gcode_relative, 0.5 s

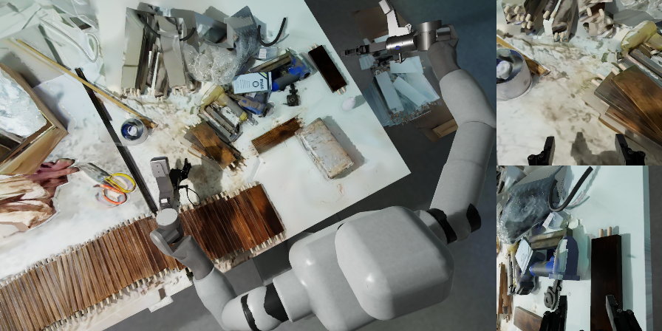R 574 -359 103, 41 70 -59, 9 -67 -74, 46. L 461 331 95, 75 -25 -61, -30 -95 3, 70. Camera 179 185 1209, 16 -7 -99, -41 -91 0

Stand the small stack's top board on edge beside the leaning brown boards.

T1 G91 G1 X-20.3 Y47.3 Z33.6 A-6.3 B-15.1 C19.2 S41.9
T2 G91 G1 X-1.0 Y-25.7 Z12.7 A14.0 B2.4 C-22.5 S70.2
